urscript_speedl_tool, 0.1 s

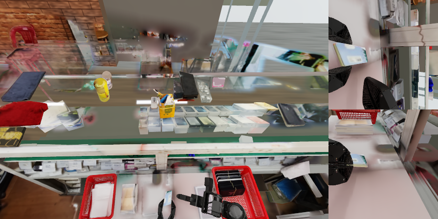R 84 1087 192, -71 65 29, 66 75 -5, 0. L 21 1120 171, 14 34 93, 99 0 -15, 44. Camera 1130, 0 78 62, 100 0 0

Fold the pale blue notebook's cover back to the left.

speedl(in_tool([0.001, 0.003, 0.009, 0.03, -0.03, 0.05]), a=5) # right
rq_move(255) # right
speedl(in_tool([0.000, 0.000, 0.000, 0.00, 0.00, 0.00]), a=5) # left
rq_move(162) # left
